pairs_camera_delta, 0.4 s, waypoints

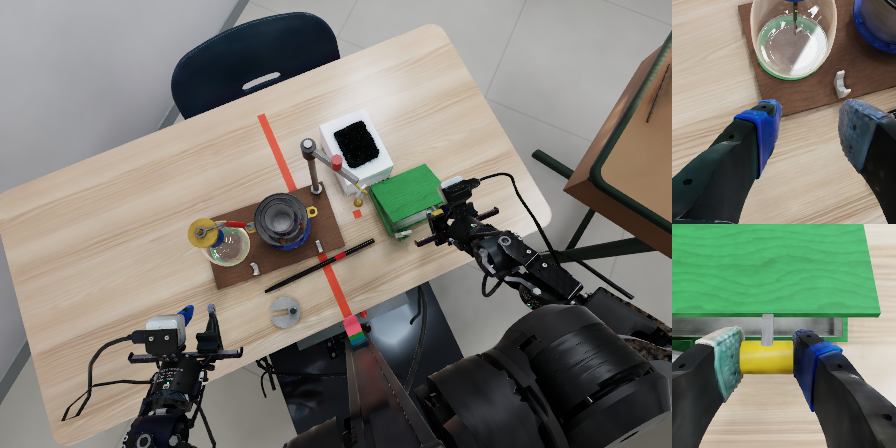R 207 -22 691, -23 -36 91, 92 -38 8, 22. L -227 146 562, -4 -64 77, 100 -5 1, 31. Camera 770, 0 -20 -98

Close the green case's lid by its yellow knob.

R: position x=+6 y=+19 z=+33 rotation rx=-0.4 ry=+0.0 rz=+0.3 grip=-22 | L: position x=+0 y=+0 z=+0 grip=+1
